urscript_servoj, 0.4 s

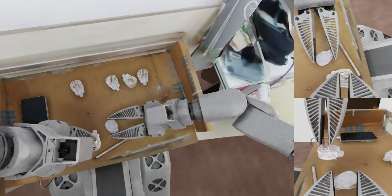R joints -15 -56 -109 -79 56 20 48, 479 -38 47, 1 87 -50, 100 -1 0, 44. L joints 4 50 89 -115 -29 49 -58, 439 29 95, -6 -35 -93, -98 17 0, 16. Camera 444 -53 588, 20 -19 -96, -18 -97 15
servoj([-0.2608, -0.9727, -1.8952, -1.3856, 0.9710, 0.3424, 0.8419]) # right
rq_move(161) # right
servoj([0.0670, 0.8685, 1.5589, -2.0117, -0.5143, 0.8482, -1.0056]) # left
rq_move(221) # left

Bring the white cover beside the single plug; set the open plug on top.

rq_move(169) # right
servoj([0.0582, 0.8712, 1.5528, -2.0178, -0.5184, 0.8540, -1.0093]) # left
rq_move(229) # left
